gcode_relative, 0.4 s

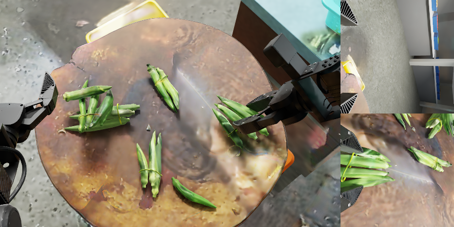R 441 -223 174, 22 50 -84, 64 -72 -26, 60. L 580 214 294, 94 -17 -29, -18 -98 0, 108. Camera 148 11 957, 39 -9 -92, -21 -98 0

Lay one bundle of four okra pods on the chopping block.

T1 G91 G1 X0.3 Y-0.7 Z-2.9 A0.0 B0.0 C0.0 S52.9
